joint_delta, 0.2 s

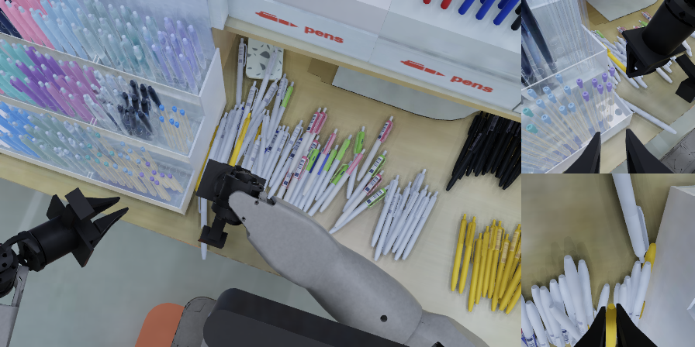R joints -24 -11 67 105 76 18 85, 376 193 58, 27 23 -94, -2 97 23, 9. L joints -58 17 35 -139 16 20 47, 255 328 181, 71 -49 -50, -57 -82 -1, 20. Camera 154 53 1193, 22 7 -97, 32 -95 0

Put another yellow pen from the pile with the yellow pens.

R512469495534500494498494 L502500503500503501501501
